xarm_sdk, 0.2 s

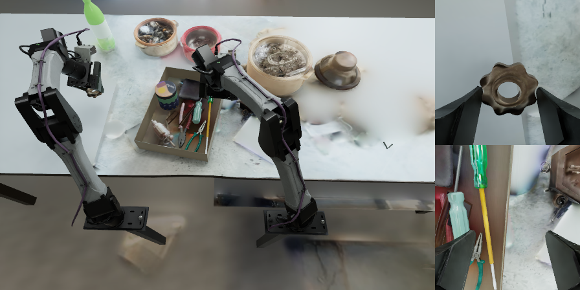R 437 -41 125, 55 -9 -83, -11 -99 4, 86. L 471 458 122, 44 -11 -89, -16 -99 4, 65. Camera -150 -46 845, 46 1 -89, 2 -100 0
right.set_servo_cartesian([437.3, -40.7, 125.4, 177.3, -33.6, -4.6])
right.set_gripper_position(844)
left.set_servo_cartesian([471.0, 458.4, 122.2, 177.1, -26.7, -7.9])
left.set_gripper_position(640)

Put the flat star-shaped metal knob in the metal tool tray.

right.set_servo_cartesian([405.8, -64.3, 150.4, 180.7, -33.4, -8.5])
right.set_gripper_position(850)
left.set_servo_cartesian([460.3, 424.6, 149.4, 179.6, -28.3, -7.1])
left.set_gripper_position(243)
